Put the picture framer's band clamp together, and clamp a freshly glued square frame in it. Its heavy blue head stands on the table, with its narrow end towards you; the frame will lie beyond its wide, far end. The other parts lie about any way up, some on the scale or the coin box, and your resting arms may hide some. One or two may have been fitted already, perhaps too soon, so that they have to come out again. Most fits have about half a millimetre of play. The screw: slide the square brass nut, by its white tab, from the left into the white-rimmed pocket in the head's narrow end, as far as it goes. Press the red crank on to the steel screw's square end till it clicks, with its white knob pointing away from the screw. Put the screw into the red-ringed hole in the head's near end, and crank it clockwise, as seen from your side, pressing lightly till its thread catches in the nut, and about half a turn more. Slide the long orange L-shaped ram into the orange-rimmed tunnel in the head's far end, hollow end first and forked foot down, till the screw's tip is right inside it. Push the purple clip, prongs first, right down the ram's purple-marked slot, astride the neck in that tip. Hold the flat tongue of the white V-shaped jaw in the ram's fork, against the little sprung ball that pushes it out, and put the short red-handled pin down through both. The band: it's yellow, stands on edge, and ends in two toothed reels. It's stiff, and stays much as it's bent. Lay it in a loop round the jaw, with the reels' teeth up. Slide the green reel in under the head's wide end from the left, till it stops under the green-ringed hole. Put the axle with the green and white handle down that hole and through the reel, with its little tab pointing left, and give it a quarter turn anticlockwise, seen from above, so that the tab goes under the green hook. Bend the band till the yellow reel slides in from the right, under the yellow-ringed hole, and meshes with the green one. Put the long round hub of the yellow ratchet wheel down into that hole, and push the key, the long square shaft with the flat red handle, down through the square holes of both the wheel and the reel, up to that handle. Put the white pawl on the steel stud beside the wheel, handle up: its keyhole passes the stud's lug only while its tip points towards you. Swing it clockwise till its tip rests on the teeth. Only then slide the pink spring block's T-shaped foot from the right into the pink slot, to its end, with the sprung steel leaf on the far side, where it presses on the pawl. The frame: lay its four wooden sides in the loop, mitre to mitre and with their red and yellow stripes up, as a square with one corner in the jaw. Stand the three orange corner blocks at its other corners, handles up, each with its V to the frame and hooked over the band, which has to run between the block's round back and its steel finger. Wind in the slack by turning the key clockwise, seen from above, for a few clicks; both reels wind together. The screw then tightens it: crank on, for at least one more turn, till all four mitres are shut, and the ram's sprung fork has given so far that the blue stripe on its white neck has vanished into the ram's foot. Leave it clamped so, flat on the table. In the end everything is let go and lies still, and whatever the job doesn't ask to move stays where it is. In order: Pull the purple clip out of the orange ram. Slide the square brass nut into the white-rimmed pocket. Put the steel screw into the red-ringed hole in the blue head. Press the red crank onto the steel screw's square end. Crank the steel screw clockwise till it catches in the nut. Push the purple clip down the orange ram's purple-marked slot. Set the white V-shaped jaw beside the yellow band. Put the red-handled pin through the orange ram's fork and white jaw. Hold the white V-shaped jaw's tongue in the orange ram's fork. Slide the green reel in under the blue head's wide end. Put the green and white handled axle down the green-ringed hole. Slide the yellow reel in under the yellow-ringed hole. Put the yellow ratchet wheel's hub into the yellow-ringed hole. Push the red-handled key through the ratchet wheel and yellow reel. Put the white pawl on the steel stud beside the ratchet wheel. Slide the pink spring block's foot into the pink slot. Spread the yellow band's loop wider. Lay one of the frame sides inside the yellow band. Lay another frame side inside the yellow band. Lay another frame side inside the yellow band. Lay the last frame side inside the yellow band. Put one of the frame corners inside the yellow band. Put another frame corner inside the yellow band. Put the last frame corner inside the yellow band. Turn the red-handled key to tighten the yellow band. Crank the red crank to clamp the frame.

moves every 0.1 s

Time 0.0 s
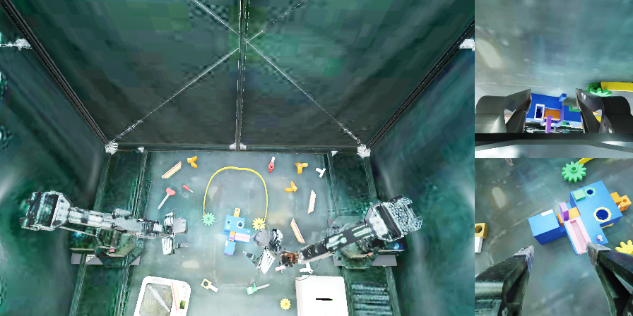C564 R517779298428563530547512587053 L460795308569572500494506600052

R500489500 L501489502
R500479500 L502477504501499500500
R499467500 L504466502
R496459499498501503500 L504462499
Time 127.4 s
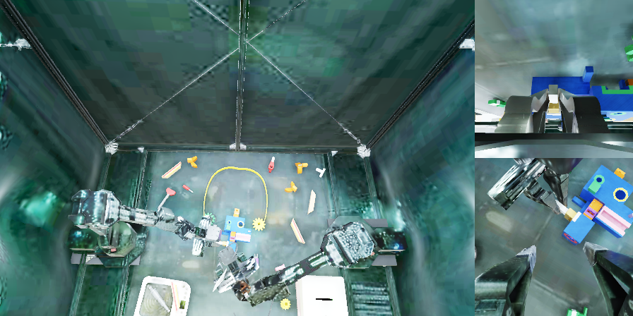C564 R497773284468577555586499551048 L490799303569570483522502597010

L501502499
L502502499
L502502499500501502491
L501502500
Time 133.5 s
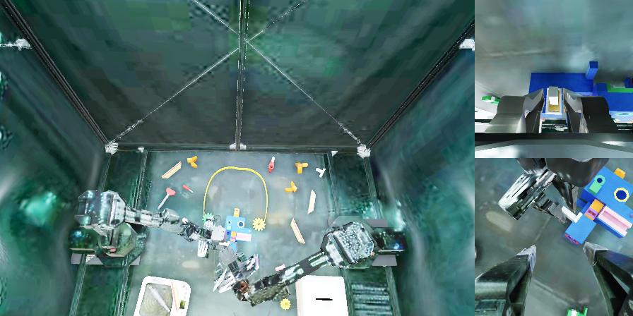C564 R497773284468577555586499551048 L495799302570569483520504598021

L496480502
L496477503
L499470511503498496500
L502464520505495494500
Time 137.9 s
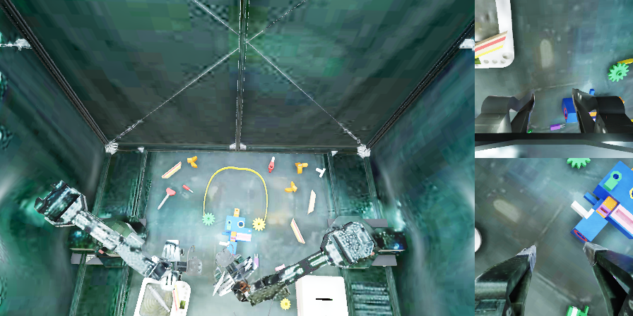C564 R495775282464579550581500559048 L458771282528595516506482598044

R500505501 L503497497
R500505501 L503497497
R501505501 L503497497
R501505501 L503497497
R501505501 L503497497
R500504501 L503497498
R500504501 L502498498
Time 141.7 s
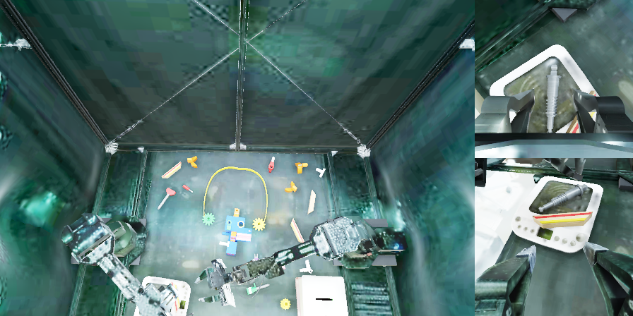C564 R471784261413541473473504596048 L434785256470591530568498574044

R497500507501501506500
R497500508502501507500
R497501508502501506500
R498502506501501503500
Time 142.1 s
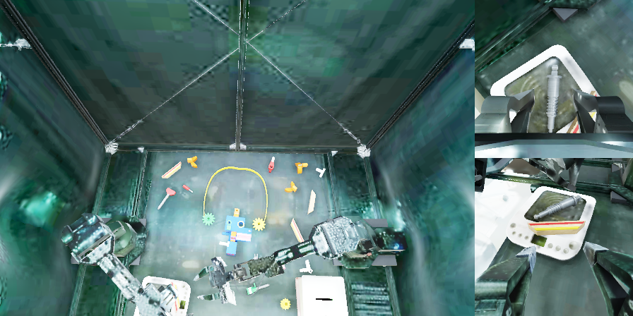C564 R470782263410534474472499596048 L434785255470591529568499574044

R499503503
R500505502
R500505502
R500505501
R500505501
R500505501
R500505501
R500505501
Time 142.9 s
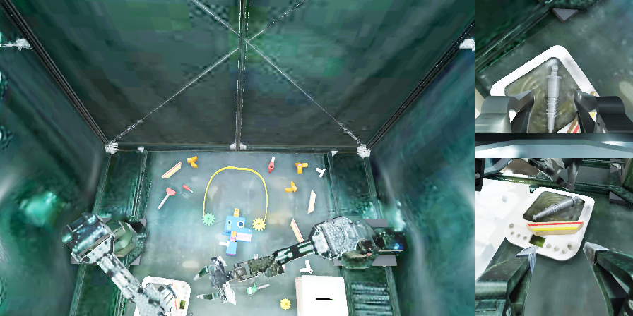C564 R470783263409534475473499596048 L434785256470591529568499574044

R500503501
hold
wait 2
L499506501
L498512503
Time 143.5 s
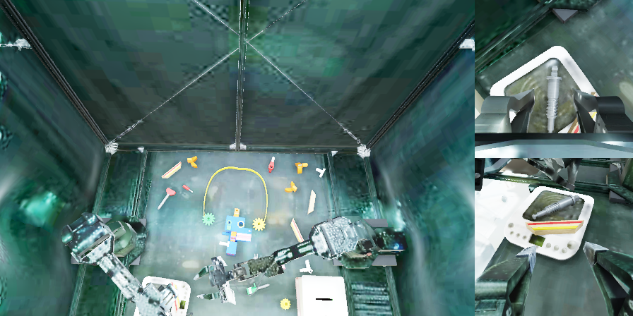C564 R470783263409534475473499596048 L434785256470591530568499574044

L497516503499501500500
L496518504
L496520504
L496521504
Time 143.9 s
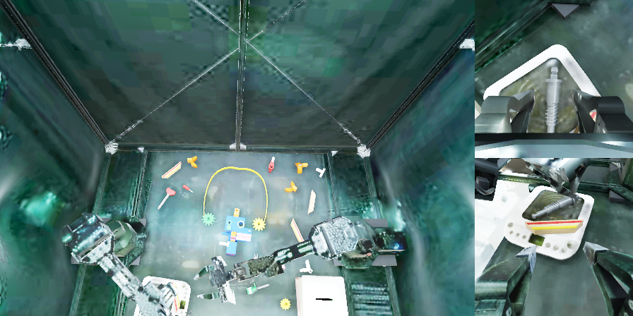C564 R470783263409534475473499596048 L432791257471591528568499573044

L497520503501502501496
L497518503
L497515503
L498511503
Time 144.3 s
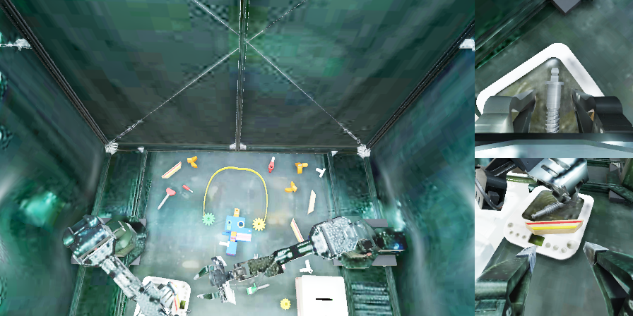C564 R470783263409534475473499596048 L431795258471591529569499572040

L498511502
L499511501
L499512501
L499512501
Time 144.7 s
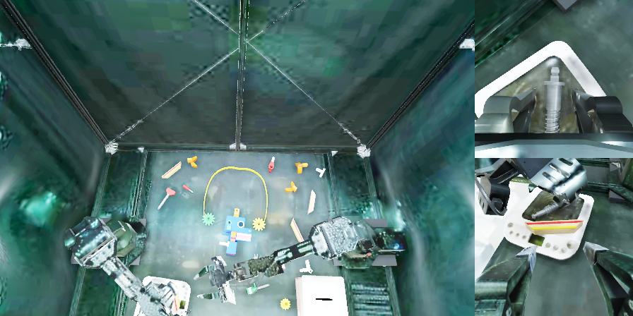C564 R470783263409534475473499596048 L431797258471591529569499572040

L499511501
L499507501
L499505501
L499504501
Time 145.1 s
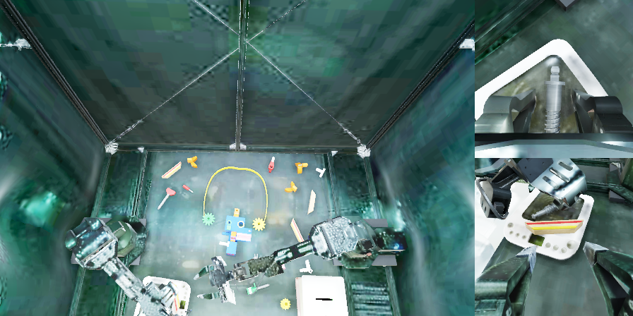C564 R470783263409534475473499596048 L431799258471591529569499572040

L499504501
L499504501
L499504501
L499503501
L500503500
L499503501
L499502501
L499502501
L499502501
L499503501
L499503501
L499502501
L499502501
L499503501
L500503501
L499502501
L499502501
L499502501
L500503501
L500503501
L499502501
L499502501
L500502501
L500502501
L499502501
L499501501
L499500501
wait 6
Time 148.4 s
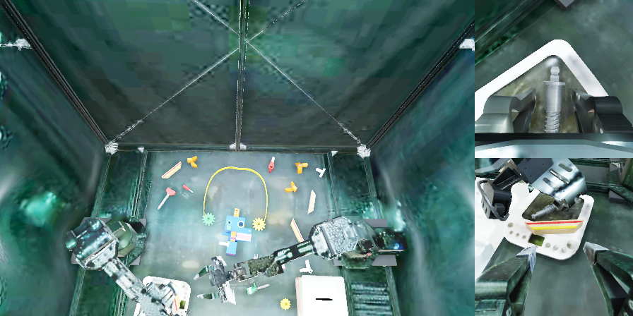C564 R470783263409534475473499596048 L431799258470591529569500572040

L500500500500500500460
L500500500500500500460
L501500501501500500473
R501502500 L502500501500500499485
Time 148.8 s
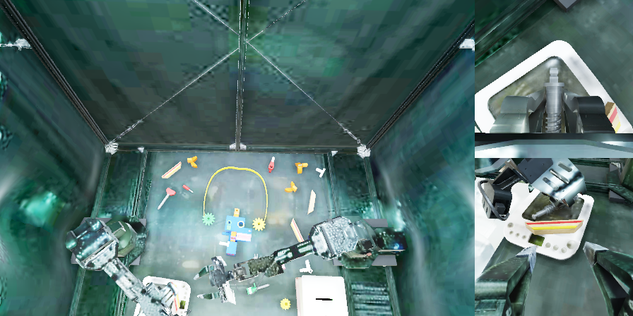C564 R470783263409534475473499596048 L431799258470591530570500572016

L502500500500500499484
L502500500500500499484
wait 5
L501492500
L501485500
L502478500
L503473497
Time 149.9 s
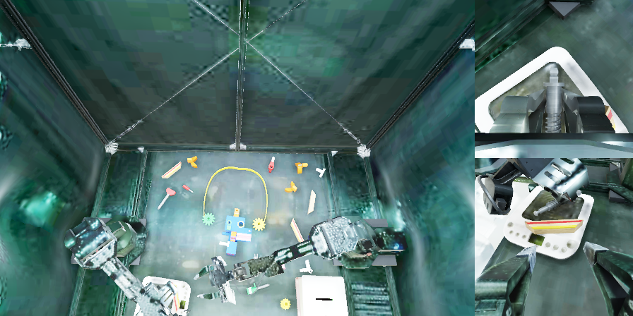C564 R470783263409534475473499596048 L430796259469590532570498571016

L504479496
L503487495497499499490
L503491496
L503492496
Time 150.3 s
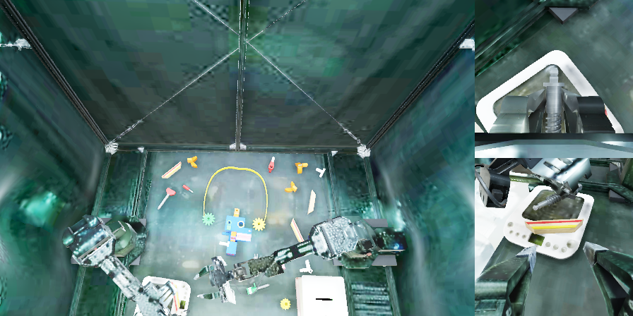C564 R470783263409534475473499596048 L430794259469590532570498571016

L503493496498499498490
L504493496498499498490
L503493495497499499490
L504493496497499499490
L504493496497500498490
L504493496497499498490
L503493495497499499490
L503493496
L504493496497500499490
R505491508501501496500 L505483495497498498490
R511482517502503491500 L505473494497496497490
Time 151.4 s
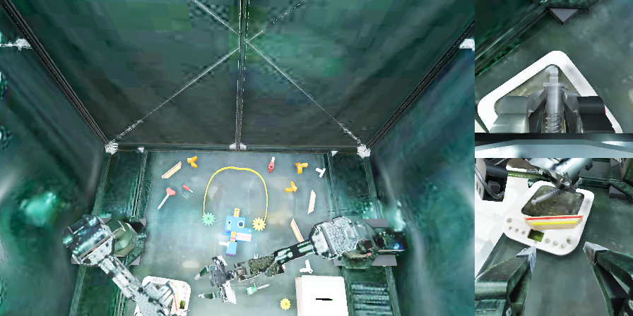C564 R472784264411538476474499596048 L430792259469590532569498572016

R516471526503504489500 L508474493497491496490
R519465528503505489500 L510480493497488495490
R519469526503504490500 L511485493497487495490
R522472523502504490500 L512487493496487495490
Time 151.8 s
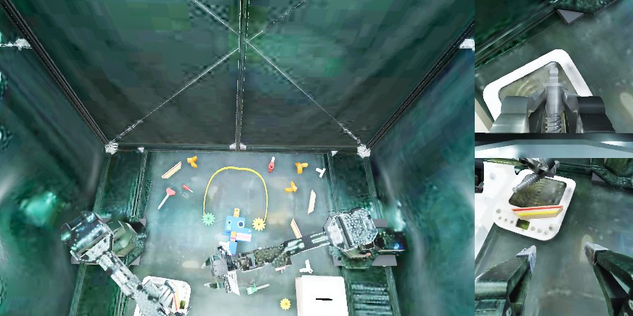C564 R477776272415550481478499597048 L432788258470591529561495579016

R525473523502504490500 L512488492496486495490
R527473523502504490500 L513489492496485495490
R529474523503504490500 L513490492496485495490
R531476522503503490500 L514491492496485494490
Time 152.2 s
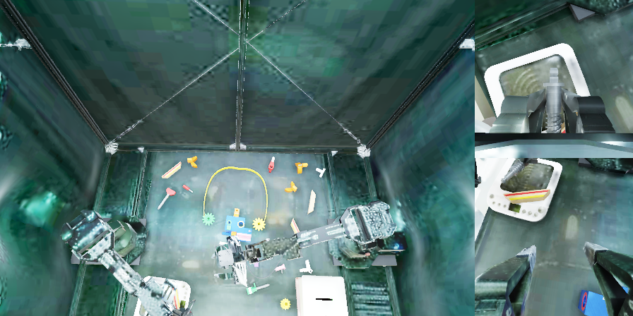C564 R487768280423563486482499598048 L435787256469592523545493589016

R532477522502503490500 L514491492496485494490
R533479521502503490500 L514491492496485495490
R534480520502504490500 L514491493496485495490
R535482519502504490500 L514491493497485495490
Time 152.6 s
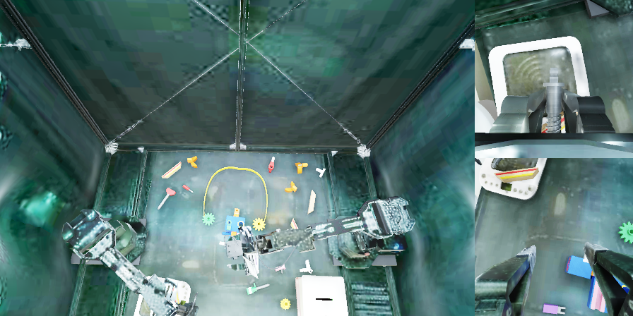C564 R498762286430571490484498599048 L438787255470594517531492595016

R536482518501503490500 L515491493497485495490
R537484518501503490500 L515492493496485495490
R537485517501503490500 L515493493496485495490
R538486515501503490500 L515493494496485495490
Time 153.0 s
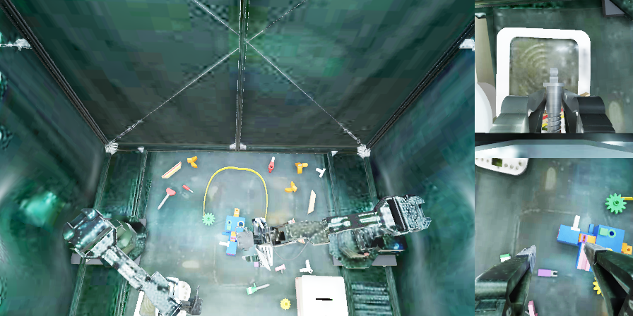C564 R512756293440580494488499599048 L441787254472595511512492599016

R539488514501503490500 L516492494497485495490
R539489513501503490500 L516492494497485495490
R539490513501503490500 L516493494496485496490
R540490513501503490500 L515494494496485496490
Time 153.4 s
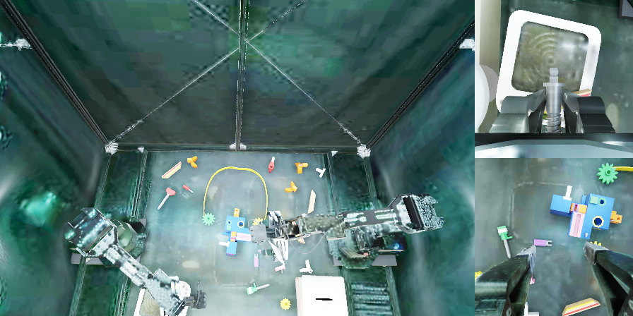C564 R526751297449586497491498600048 L445786253474596506494492600016

R540491512501502490500 L516494494497485496490
R540493511500502490500 L516494495497485496490
R541494510500502490500 L516494494496485496490
R540494509500503490500 L517495495496484497490
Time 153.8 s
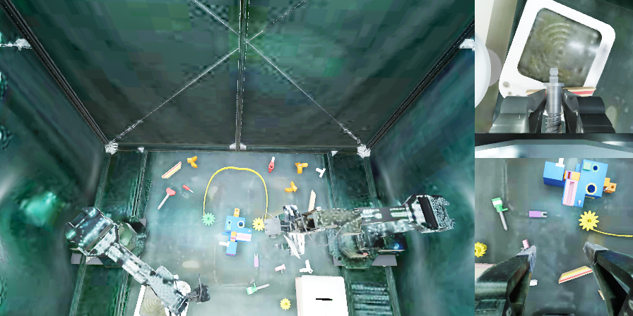C564 R538748300457590498494499600048 L448786252477597501479494598016

R541495508500502490500 L517495495497484497490
R541496507500502489500 L517495496497485497490
R541496507500502489500 L517495496497485497490
R541497506500502489500 L518495496497485497490
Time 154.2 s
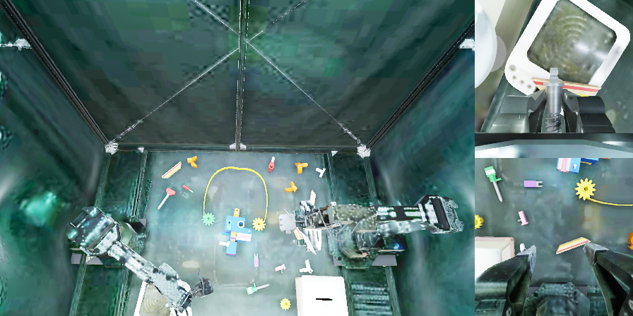C564 R554745303468595500496499600048 L452787251479598495459496591016

R542497505500502489500 L518495496497485497490
R541498505500502489500 L518495496496485497490
R541498504500502489500 L518496497496485497490
R541498504500502489500 L518496498497484497490
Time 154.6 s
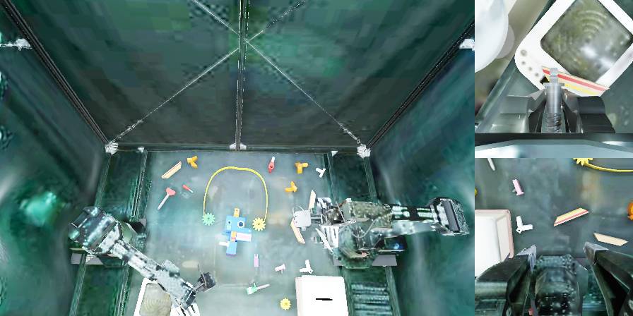C564 R569743305478598500499499600048 L456787251483598491444498583016

R540498503500502489500 L518496498497485498490
R539499502500502489500 L520496498496482498490
R540500502499502489500 L523495498496480497490
R526501502499502492500 L525496498495478497490
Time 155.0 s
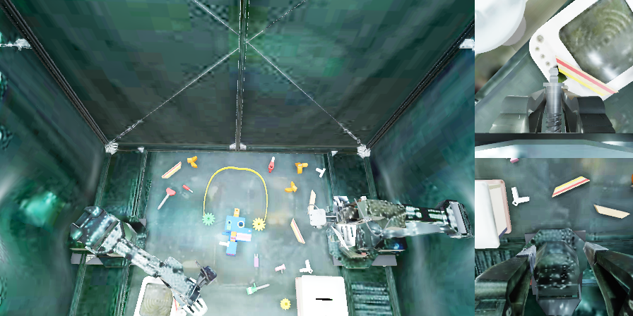C564 R582741305486599501500499600048 L460788251486598486429500571016

R511502501500501494500 L525496499495478497490
R501503499500500496500 L525496499495478498490
R499504499500500496500 L525496501495478498490
R499504499500499497500 L526496501495478498490
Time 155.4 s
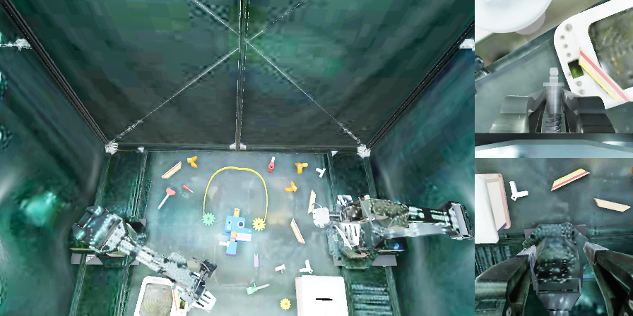C564 R585741306488599501502500600048 L467789251492598480413503550016

R499504499500499497500 L526496501495478498490
R498503499500499497500 L526496502495478498490
R498503499500499497500 L526496502495478498490
R498503499500499497500 L527496503494478498490
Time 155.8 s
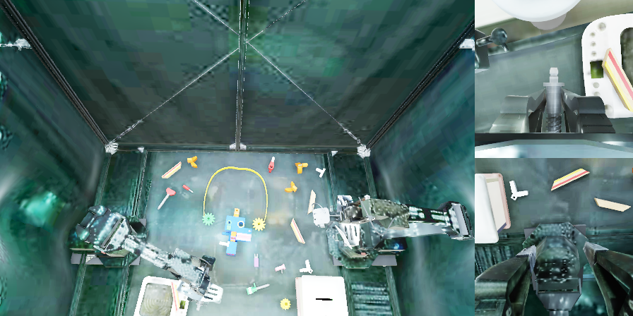C564 R585741306488599501502500600048 L474790252499597475402505521016

R498503499500499497500 L527496504494478498490
R498503499500499497500 L527496506494478498490
R498503499500499497500 L526497506494479498490
R498503499500499497500 L526498507494478499490
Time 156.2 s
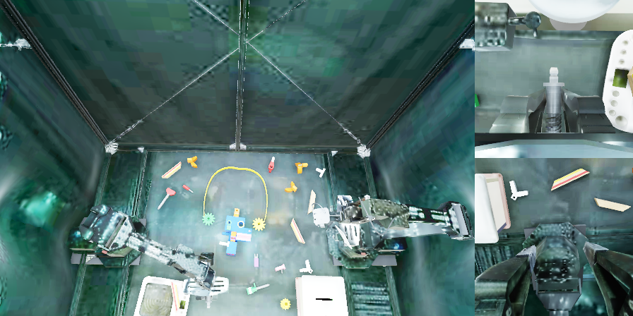C564 R585741306488599501502500600048 L482792254507595471400505495016

R498503499500499497500 L526498507494478499490
R498503499500499497500 L525500508494478499490
R498503499500499497500 L526500509493478499490
R498503499500499497500 L526501510493478498490
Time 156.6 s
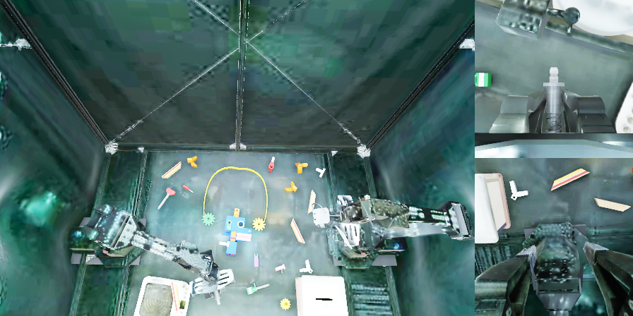C564 R585741306488599501502500600048 L489793256515594468405504469016

R498503499500499497500 L524503511493478499490
R498503499500499497500 L522506512494480500490
R498503499500499497500 L519507512494482500490
R498503499500499497500 L515506510495485499490
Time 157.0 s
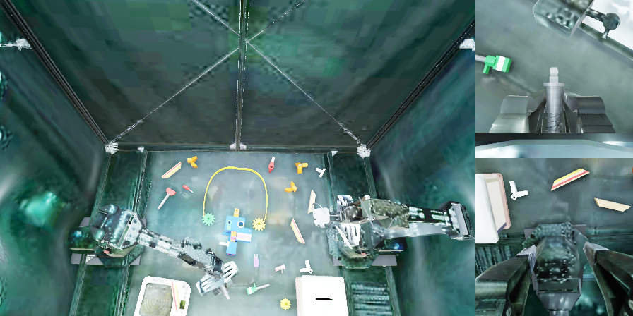C564 R585741306488599501502500600048 L495796259521592467413502450016

R498503499500499497500 L511506507496490499490
R498503499500499497500 L508506505497494499490
R498503499500499497500 L506505504498495499490
R498503499500499497500 L505504504498496499490
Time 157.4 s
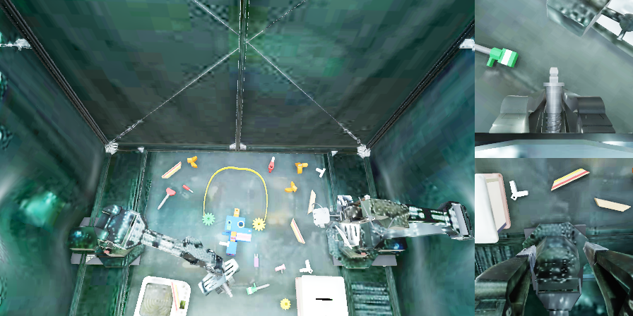C564 R585741306488599501502500600048 L497800261524591466418501443016

R498503499500499497500 L506504504499496499490
R498503499500499497500 L506504504499496500490
R498503499500499497500 L505503504498496500490
R498503499500499497500 L505500503498497499490
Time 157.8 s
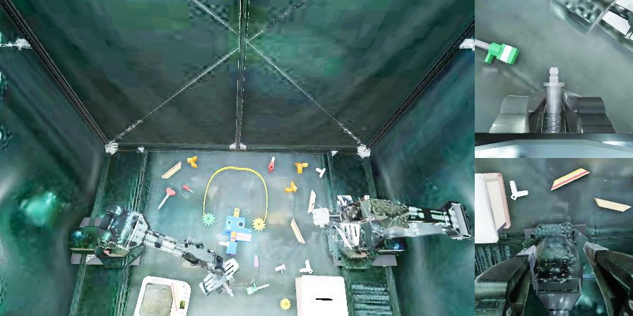C564 R585741306489599501502500600048 L498803261525591466420500440016

R498503499 L504497503
R499502500 L503496502
L503496502
L504495502
L503495502
L503495502
L503495502
L503495502
L503495502
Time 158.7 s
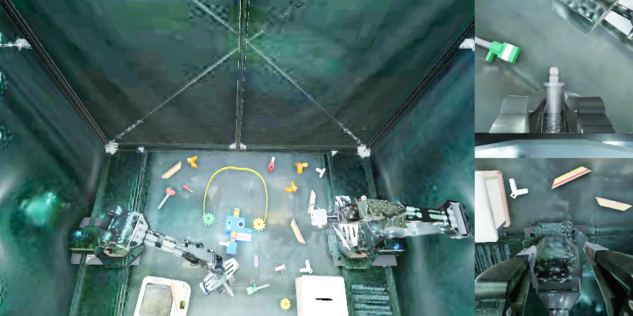C564 R585742305491600500501500600048 L498803261525591466420500440016

L503495502
L503496501
L502496500
L502496500
L502496500
L502496500
L502496500
L502496500
L502496500
L502496499
L502496499
L502501499
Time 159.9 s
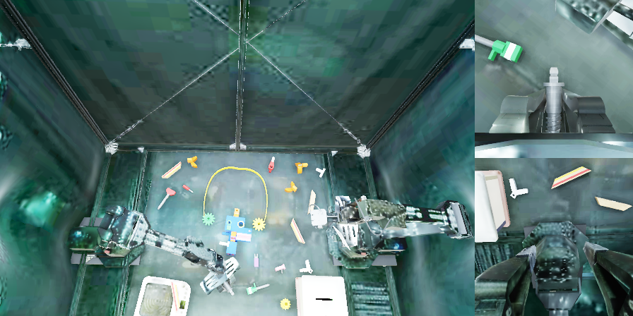C564 R585742305491600500501500600048 L498803262525591466421499439016

L502504499
L501508500
L499508500
L498512501
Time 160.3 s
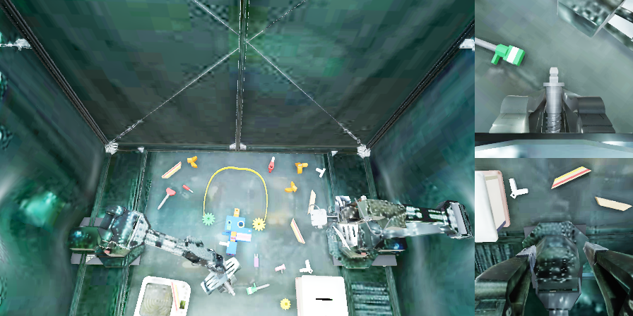C564 R585742305491600500501500600048 L499803262528590465421501439016

L497514501
L497516501
L497514501
L497512501
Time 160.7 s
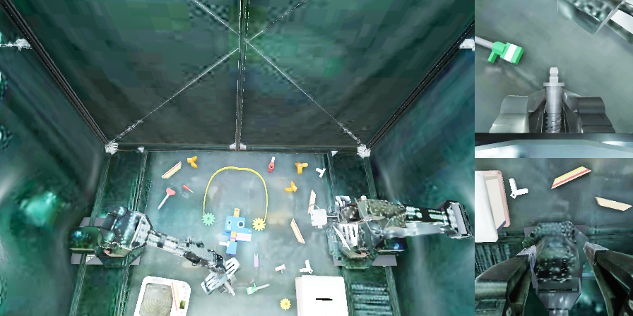C564 R585742305491600500501500600048 L499805262528590465421501439016

L497509501
L497508501
L497508501
L497508501
L497507501
L497507501
L497507501
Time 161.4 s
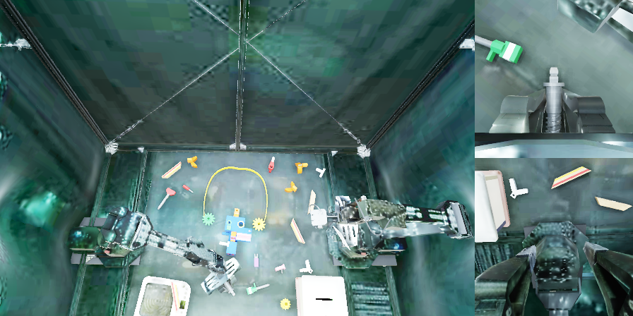C564 R585742305491600500501500600048 L499806262527590465421501439016

L497506501
L498504500
L499502500
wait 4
L500501500500500500525
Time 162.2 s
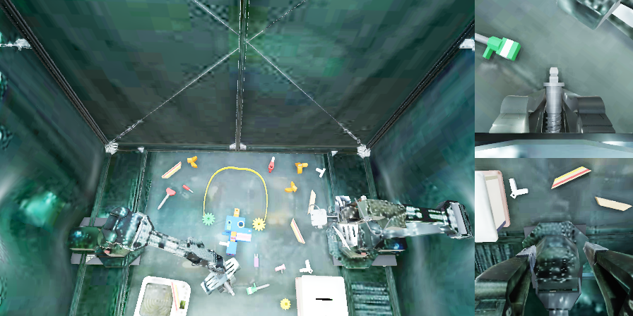C564 R585742305491600500501500600048 L499807262527590466421500439018

L500501500500500500525
L500501500500500501520
hold
hold
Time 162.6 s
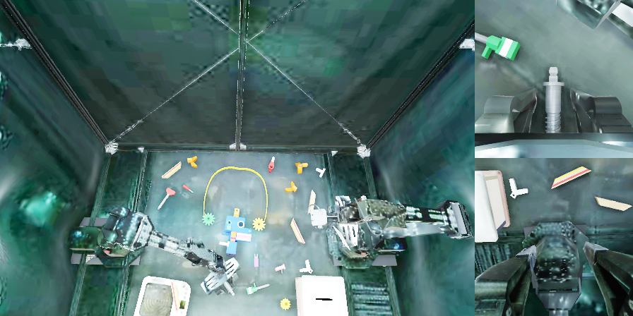C564 R585742305491600500501500600048 L498808262526590466421500439039

hold
hold
hold
hold
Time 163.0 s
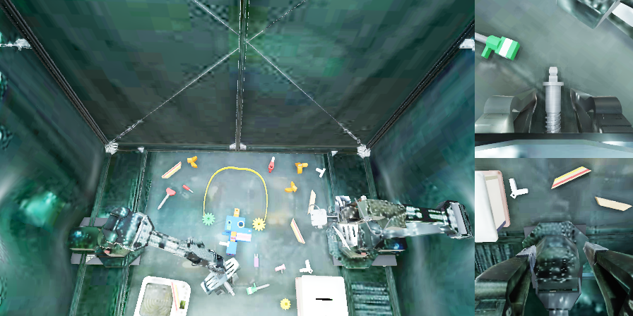C564 R585742305491600500501500600048 L498808262526590466421499439039

hold
hold
L499488501
L498477503
L496466504501503498500
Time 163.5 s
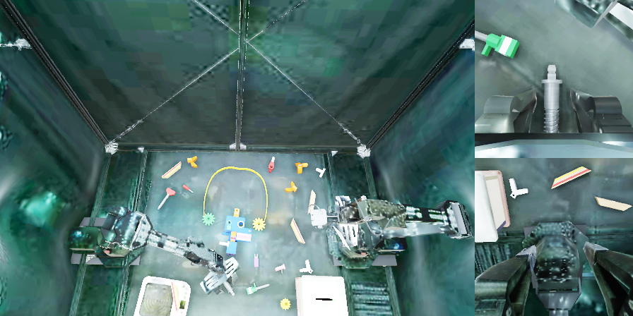C564 R585742305491600500501500600048 L497805263524591466421498439039

L497459505501505496500
R485499500501506499500 L494460507503511495500
R470498500503511499500 L491461509504515494500
R473498500503509500500 L493471507503511494500
